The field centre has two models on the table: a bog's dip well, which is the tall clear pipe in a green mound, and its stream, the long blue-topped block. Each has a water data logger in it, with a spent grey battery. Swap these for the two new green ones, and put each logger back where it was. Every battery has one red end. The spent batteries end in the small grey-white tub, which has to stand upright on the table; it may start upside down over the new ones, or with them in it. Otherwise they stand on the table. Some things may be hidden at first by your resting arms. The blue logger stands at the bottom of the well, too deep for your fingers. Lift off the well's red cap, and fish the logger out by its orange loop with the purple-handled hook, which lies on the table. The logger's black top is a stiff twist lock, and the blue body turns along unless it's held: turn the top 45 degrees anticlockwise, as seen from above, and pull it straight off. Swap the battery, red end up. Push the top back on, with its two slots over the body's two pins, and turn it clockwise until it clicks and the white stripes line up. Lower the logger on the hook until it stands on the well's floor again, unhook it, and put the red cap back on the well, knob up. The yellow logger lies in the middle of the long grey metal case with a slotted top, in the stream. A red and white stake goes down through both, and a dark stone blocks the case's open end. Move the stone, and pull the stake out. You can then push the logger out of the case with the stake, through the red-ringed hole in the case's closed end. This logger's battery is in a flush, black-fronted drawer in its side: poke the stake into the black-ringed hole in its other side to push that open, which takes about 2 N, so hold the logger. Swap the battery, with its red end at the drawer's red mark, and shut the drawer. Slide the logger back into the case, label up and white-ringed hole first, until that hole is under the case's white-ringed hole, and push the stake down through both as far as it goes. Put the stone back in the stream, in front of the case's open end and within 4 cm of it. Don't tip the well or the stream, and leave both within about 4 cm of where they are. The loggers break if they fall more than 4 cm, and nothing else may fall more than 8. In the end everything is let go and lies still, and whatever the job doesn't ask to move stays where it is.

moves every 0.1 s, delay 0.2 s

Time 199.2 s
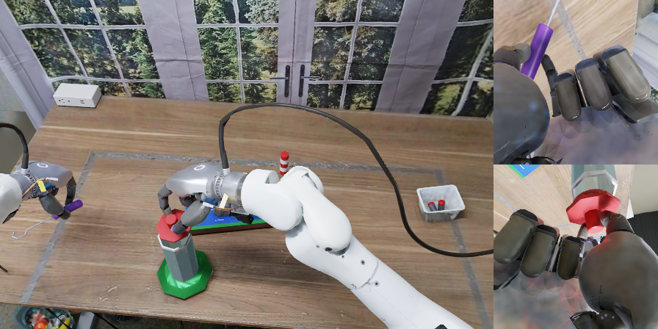C549 R462661350466593485541500409019e574652285 L393686374481598492475503597015e376635254

R497495499 L462541512496498518490
R497495499 L468537511496499516490
R498495500 L483532507498500509490
R498495500 L494530503499500503490
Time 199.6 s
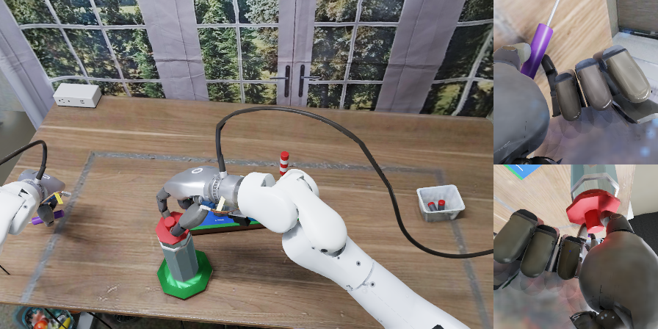C549 R461663350467593485541500409019e574652285 L374703379454588485470500596015e377635263

R498496500 L499524501
R499497500 L500518500
R499498500 L501509500500500500514
L501504500500500500511
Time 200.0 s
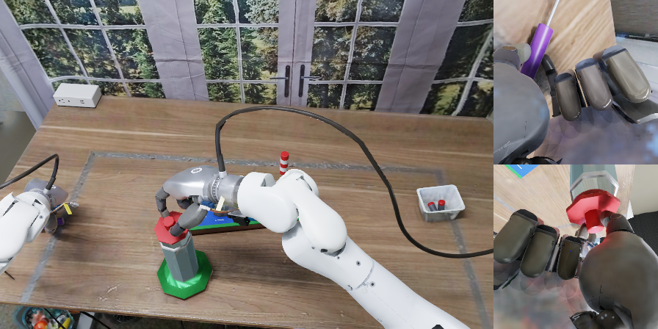C549 R461662350466593485541500409019e574652285 L371713381449585484470500596015e380639266

Re503497503 L500501500500500500508
Re503497503
hold
hold
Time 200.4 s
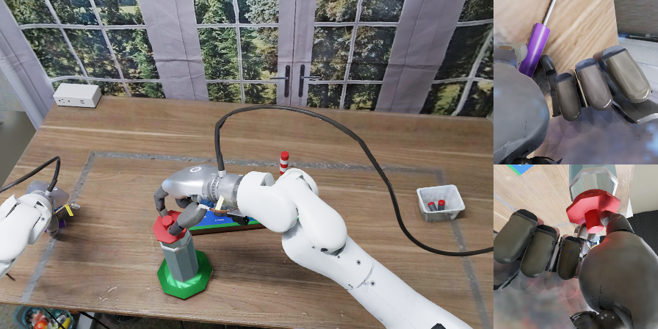C549 R460662350465593485542501409019e574651285 L371714381449585484470500595021e381639266

hold
hold
hold
hold
hold
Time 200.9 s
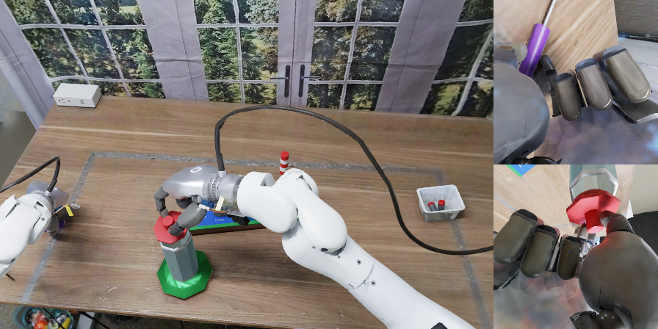C549 R461662350466593485542501409019e575651285 L371714381449585484470500595021e381639266

R501503498 L504490501
R503507496500501501490 L508480503
R502511496 L506469503
R502512498 L501464502
R501509500498500504490 L488465496
R501508500496500507490 L478469491
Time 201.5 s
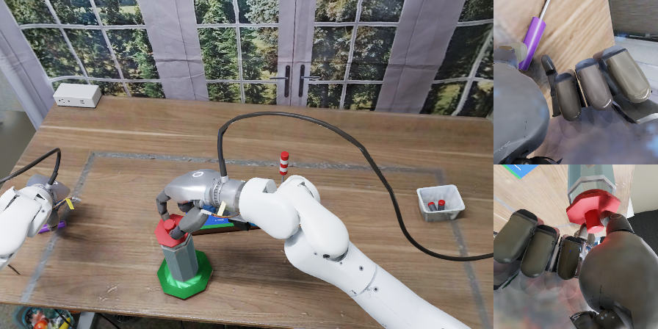C549 R461664349465592486541501409019e576652284 L374709381450585484470501595021e380638266

R504510502495500509490 L475476489
R505511501494500510490 L480481491
R505510501495501506490 L490490495
R504508500497501501490 L496496498
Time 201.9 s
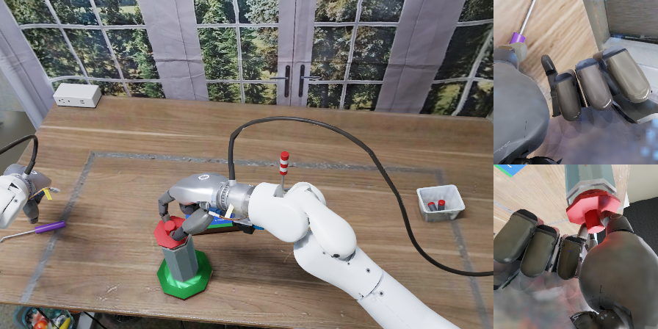C549 R461665349455587482542503409019e577653280 L367696378450585484470500595021e375631263

R501503500
hold
hold
hold
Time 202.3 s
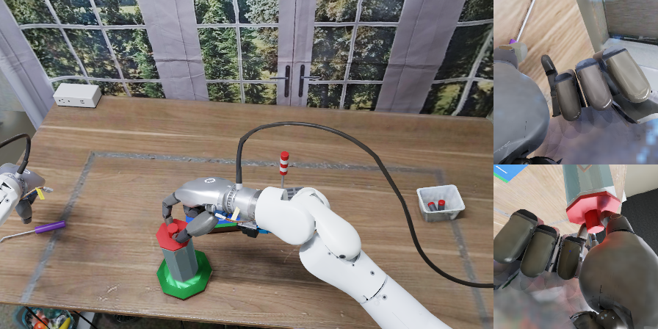C549 R462668349452585479541501409019e578654277 L365695378449585484470500595021e374629262

hold
hold
hold
R500500500500500500524
R500500500500500500524
R500500500500500500518
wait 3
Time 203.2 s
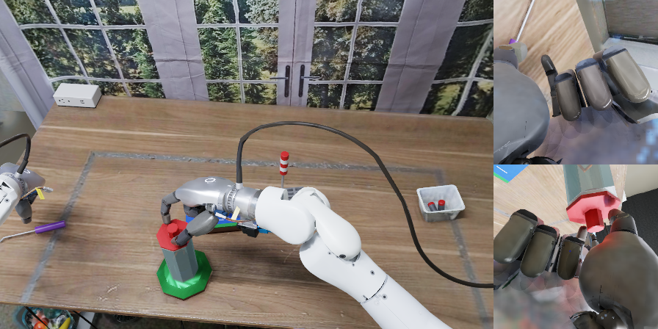C549 R462668349452585479541501409038e578654277 L365694378449585484470500595021e373629262

hold
R503491501
R507482503
R513469503
R519463503
R523464497
